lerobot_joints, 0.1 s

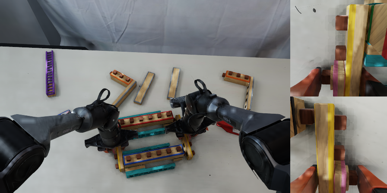R joints 26 117 -70 1 47 10, 332 -140 22, 2 0 -100, 24 -97 0, 42. L joints -26 114 -61 -5 44 -44, 272 107 22, -2 -2 -100, 24 -97 1, 42. Camera -7 -9 758, 55 3 -83, 5 -100 0
{"right_j1.pos": 25.9, "right_j2.pos": 117.4, "right_j3.pos": -69.5, "right_j4.pos": 1.0, "right_j5.pos": 46.5, "right_j6.pos": 10.4, "right_grip.pos": 42, "left_j1.pos": -26.3, "left_j2.pos": 113.8, "left_j3.pos": -61.1, "left_j4.pos": -4.9, "left_j5.pos": 43.6, "left_j6.pos": -44.4, "left_grip.pos": 42}

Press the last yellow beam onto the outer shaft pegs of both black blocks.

{"right_j1.pos": 26.0, "right_j2.pos": 118.0, "right_j3.pos": -70.6, "right_j4.pos": 1.0, "right_j5.pos": 47.0, "right_j6.pos": 11.1, "right_grip.pos": 0, "left_j1.pos": -26.3, "left_j2.pos": 113.8, "left_j3.pos": -61.1, "left_j4.pos": -4.9, "left_j5.pos": 43.6, "left_j6.pos": -44.4, "left_grip.pos": 0}
